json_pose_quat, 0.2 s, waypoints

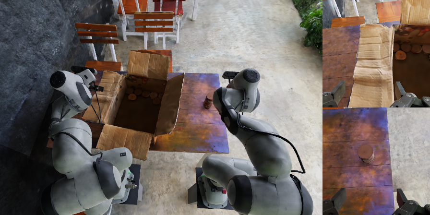R 414 -327 314, 31 -4 -95, -5 -100 2, 87. L 417 435 348, 49 -4 -87, -10 -99 -1, 87. Camera -188 20 1242, 49 2 -87, 5 -100 0
{"right": {"position": [0.414, -0.327, 0.314], "rotation": [0.015, 0.988, -0.023, 0.155], "gripper": 0.087}, "left": {"position": [0.417, 0.435, 0.348], "rotation": [0.008, 0.966, -0.051, 0.252], "gripper": 0.087}}

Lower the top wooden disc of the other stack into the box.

{"right": {"position": [0.444, -0.316, 0.289], "rotation": [0.004, 0.991, -0.047, 0.122]}, "left": {"position": [0.396, 0.464, 0.368], "rotation": [0.007, 0.969, -0.033, 0.246], "gripper": 0.088}}
